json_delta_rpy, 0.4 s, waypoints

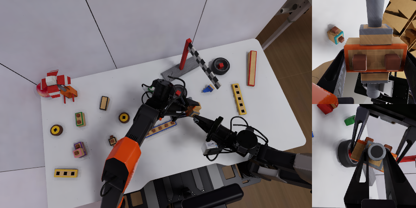R 260 -95 173, 76 60 -24, 44 -19 88, 17. L 304 -97 153, -14 -84 -52, 31 -53 79, 63. Camera 177 86 823, 27 -7 -96, -26 -97 0

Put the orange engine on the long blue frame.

{"right": {"position": {"x": 0.0, "y": -0.3, "z": -0.4}, "rotation": {"roll": -0.1, "pitch": 0.0, "yaw": -0.2}, "grip": 0.36}, "left": {"position": {"x": 0.4, "y": -0.4, "z": 0.7}, "rotation": {"roll": -0.1, "pitch": -0.5, "yaw": 0.4}, "grip": 0.25}}
